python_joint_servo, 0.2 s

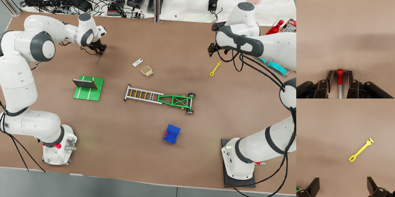R joints 27 3 -10 -123 0 127 0, 526 -370 232, 0 -1 -100, 26 -97 1, 88. L joints -1 38 -10 -107 13 147 -15, 640 411 15, 6 0 -100, -7 -100 0, 32. Camera -186 -4 1162, 39 2 -92, 8 -100 1
right.servo_j([0.472, 0.053, -0.175, -2.146, 0.003, 2.210, 0.002])
right.gripper.move(0.088)
left.servo_j([-0.014, 0.665, -0.178, -1.864, 0.219, 2.563, -0.259])
left.gripper.move(0.032)

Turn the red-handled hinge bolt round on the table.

left.gripper.move(0.029)
